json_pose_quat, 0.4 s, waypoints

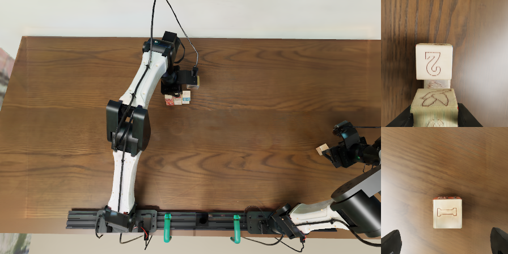R 241 -457 74, 35 19 -92, 44 -90 -1, 70. L 454 94 86, -2 -20 -98, -100 -3 2, 30. Camera 27 37 896, 33 1 -94, 1 -100 0
{"right": {"position": [0.241, -0.457, 0.074], "rotation": [0.053, -0.954, -0.220, -0.196], "gripper": 0.070}, "left": {"position": [0.454, 0.094, 0.086], "rotation": [0.079, 0.713, -0.693, 0.063], "gripper": 0.030}}

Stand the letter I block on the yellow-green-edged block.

{"right": {"position": [0.241, -0.457, 0.073], "rotation": [0.053, -0.954, -0.219, -0.196]}, "left": {"position": [0.454, 0.093, 0.079], "rotation": [0.076, 0.713, -0.694, 0.066], "gripper": 0.000}}
